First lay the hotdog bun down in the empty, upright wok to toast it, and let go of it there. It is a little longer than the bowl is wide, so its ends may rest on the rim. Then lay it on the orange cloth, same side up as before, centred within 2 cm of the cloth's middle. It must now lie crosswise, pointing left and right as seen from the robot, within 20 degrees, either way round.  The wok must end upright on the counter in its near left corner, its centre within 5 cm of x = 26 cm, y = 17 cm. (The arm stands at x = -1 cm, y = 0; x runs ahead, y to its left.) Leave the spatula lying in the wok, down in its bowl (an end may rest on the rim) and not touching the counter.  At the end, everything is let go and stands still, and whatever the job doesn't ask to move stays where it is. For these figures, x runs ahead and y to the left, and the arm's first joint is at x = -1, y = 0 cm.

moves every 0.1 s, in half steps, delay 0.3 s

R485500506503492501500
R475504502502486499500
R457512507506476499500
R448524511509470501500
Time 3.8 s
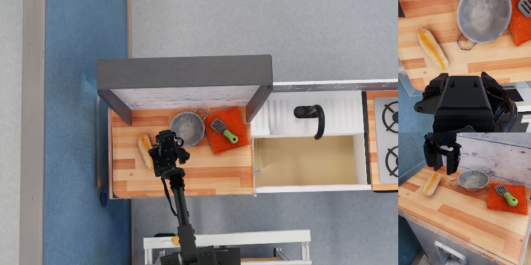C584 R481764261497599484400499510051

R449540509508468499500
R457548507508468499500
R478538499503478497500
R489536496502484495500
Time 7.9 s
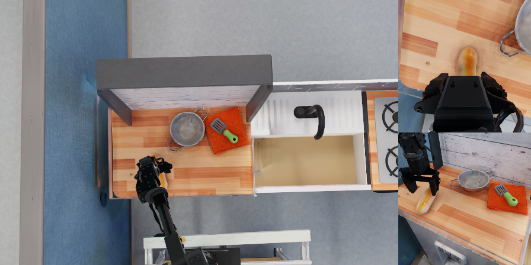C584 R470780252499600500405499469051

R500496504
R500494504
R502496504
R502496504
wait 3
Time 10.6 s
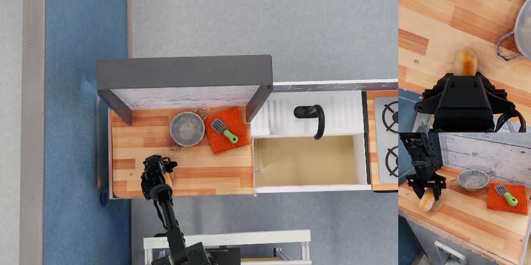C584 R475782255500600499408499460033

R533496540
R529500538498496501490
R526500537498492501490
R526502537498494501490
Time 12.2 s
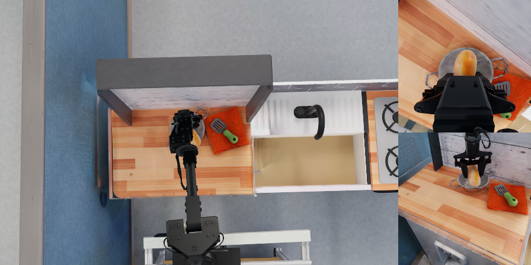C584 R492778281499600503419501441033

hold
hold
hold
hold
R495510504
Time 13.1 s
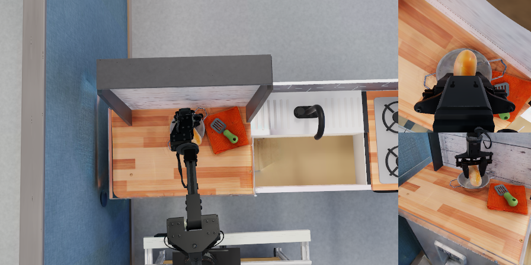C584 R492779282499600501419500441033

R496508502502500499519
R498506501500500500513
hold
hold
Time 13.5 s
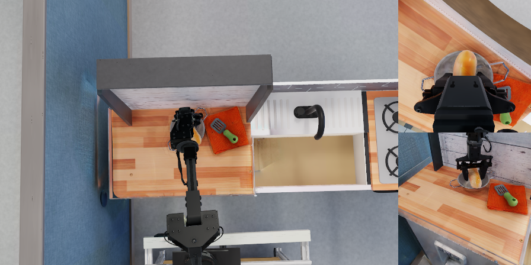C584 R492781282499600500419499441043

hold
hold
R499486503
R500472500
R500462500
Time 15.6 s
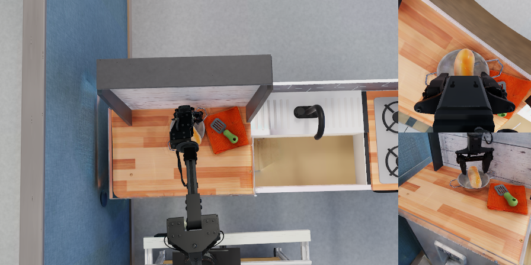C584 R492776283499600501419500441050

R504526498
R502516499500500500474
R502510499500500500474
R503510501500502500485
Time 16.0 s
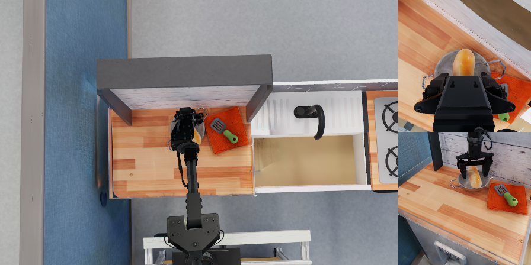C584 R492779283499600502419500441050

R503510501500502500492
R502508499500500500492
R503508501500500500492
R502492499500498500490
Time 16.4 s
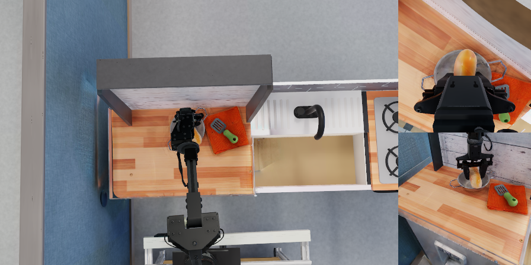C584 R492780283499600502419500441033

R502474499500496500490
R508476499500480500490
R513480501500466500490
R528484499500464500490
R543488499500464500490
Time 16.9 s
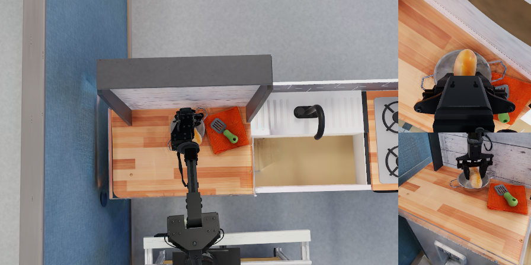C584 R492780282499600502422500438033

R558490499500466500490
R565490500500466500490
R565490498500466500490
R559492496500468500490
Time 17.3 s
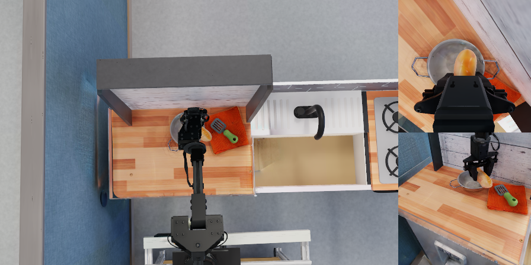C584 R498778283499600502442501418033

R536492498500484500490
R532494497500486500490
R530496498500478500490
R530496498500480500490
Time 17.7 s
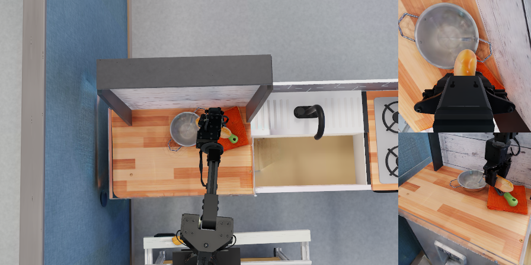C584 R510778282499600501463501407033

R525496498497486499490
R520498500499484498490
R517500499500482500490
R516502497498482501490
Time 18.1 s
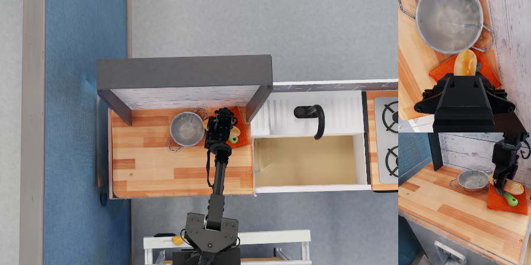C584 R515778282499600502477501403033

R514502498498482501490
R511506500500478500490
R507508501500474500490
R504504500500486500490
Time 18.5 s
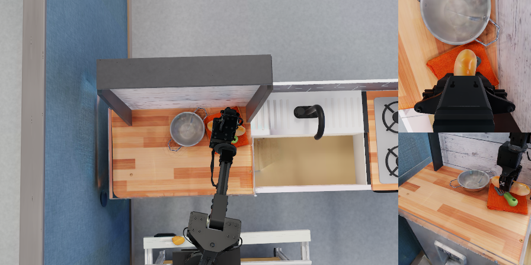C584 R518779282499600501490501401033

hold
hold
R501496502
R501496502
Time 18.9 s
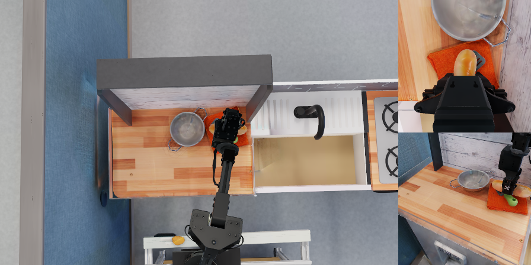C584 R519780281499600500502500400033

hold
R495508498500492500490
R489518494500484500490
R489526494500488500490
R491532495
R496530495
R494528492
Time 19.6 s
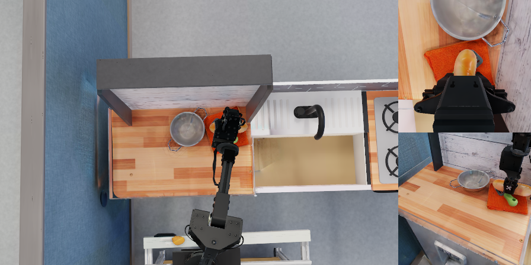C584 R519781282500600503507503400033

R495526489494498501514
R494524487492498501513
R494524487491498499509
R494518487492498501500
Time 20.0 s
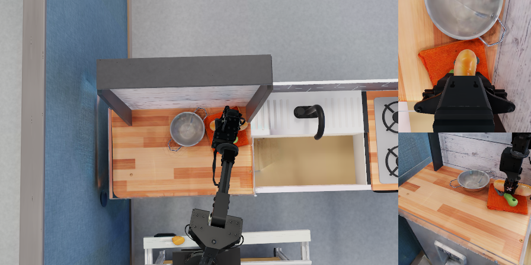C584 R519782284500600507508507401034

R494518487492498501500
R494518487492498501500
R497498488492500501500
R497476488494500501500
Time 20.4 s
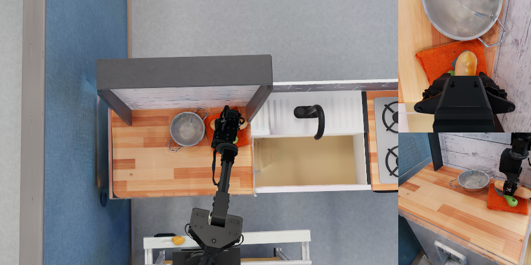C584 R519782284500600508508508401044

R498474490494486501500
R499474498498474501500
R499476503502468499500
R501478506504466498500
R501478508504464498500
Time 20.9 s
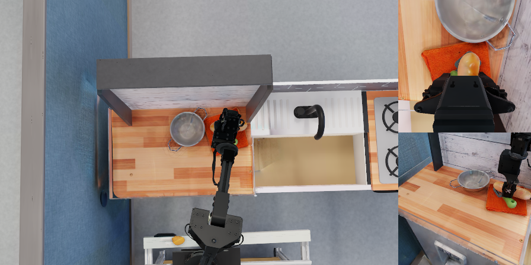C584 R519782282499600501515501401044

R503478507504462500500
R504480509504464500496
R504480509504464498500
R503480512504464498500
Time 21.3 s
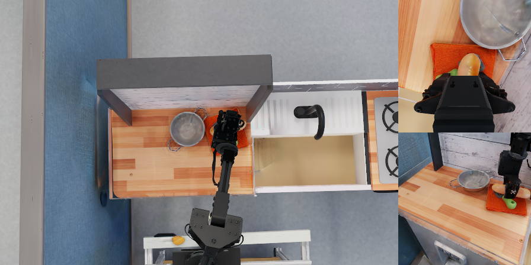C584 R519782281499600499540500408044

R504480514504464500500
R505482517504464500500
R507484517504464498500
R507486517504464498500
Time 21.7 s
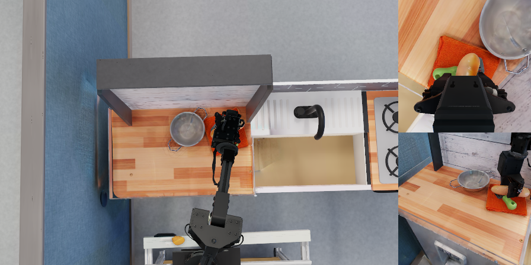C584 R519782281499600499564500423041

R507486517504464498500
R506486519503462501500
R509486520503464501500
R511488521504466498500
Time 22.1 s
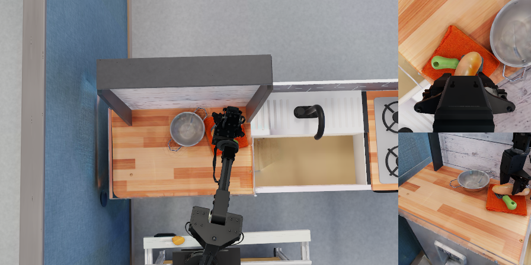C584 R519781284499600500582500443041

R513488520504464498500
R511488521502464499500
R506488519501476491500
R503490512501490491500
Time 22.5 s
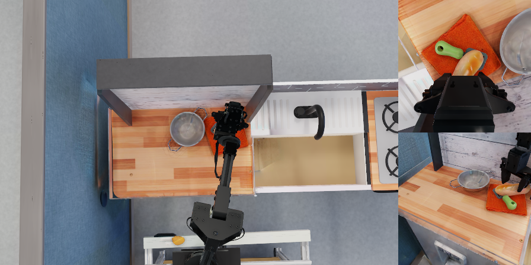C584 R520780287500600500595500469041

R501488506502496495500
R501486506
R501486506
R501486506
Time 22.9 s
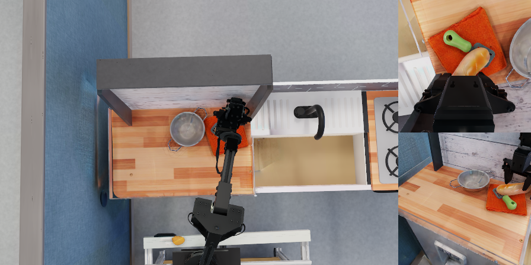C584 R522781289503600499598497480041

R500486504
R500488504
R499492503
R501494502
hold
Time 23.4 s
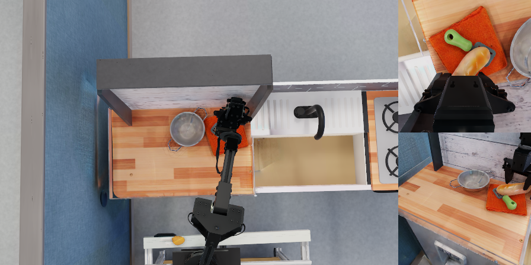C584 R523781289503600500598497481041

hold
hold
hold
hold
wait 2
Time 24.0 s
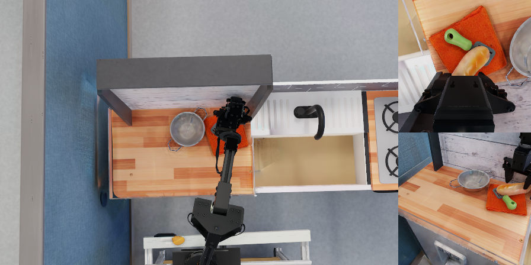C584 R523780289504600500598496481041

R498492496501506502500
R497482493501512502500
R497484493501524502510
R498492494501534502510
R499498494502538504506
R499498494502538504500
R499498494500538504500
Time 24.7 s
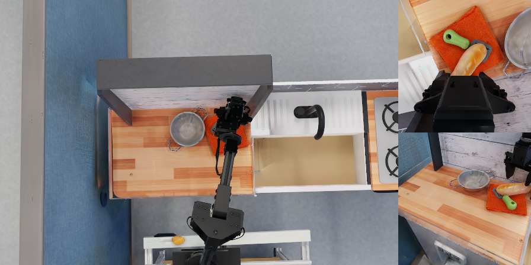C584 R523777289504600501595497470047

R499500492500538504500
R499500492502538504500
R498500490502538504500
R498500494502534504500
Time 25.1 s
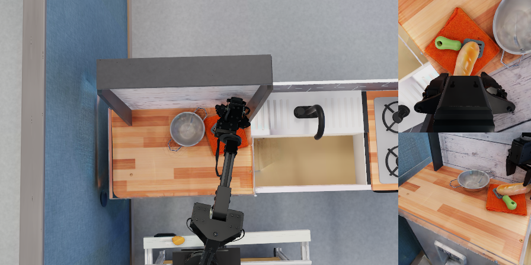C584 R522776288503600501584498447050

R500500496502530506500
R499502498502518504500
R499502498501506502500
hold
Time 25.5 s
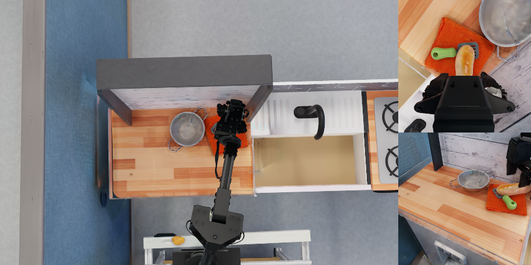C584 R521775287501600501569500428050

hold
R500516500
R501528502
R503540501
R503546501
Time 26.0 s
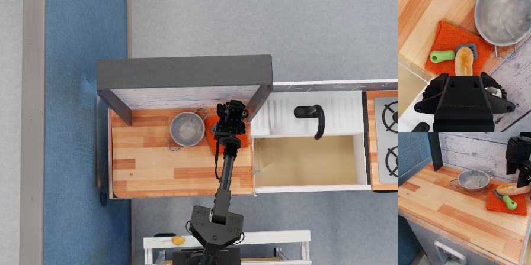C584 R521776286500600501566500425050

R501542497
R502530499
R502516499501502502474
R502510499501502502474
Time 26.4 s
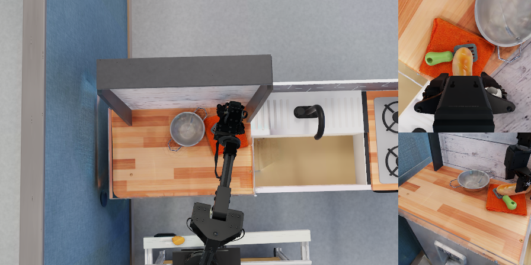C584 R521781287500600502567501425050

R502508499501504502485
R503508501500504500492
R503506501500502500492
R503506501501502502492
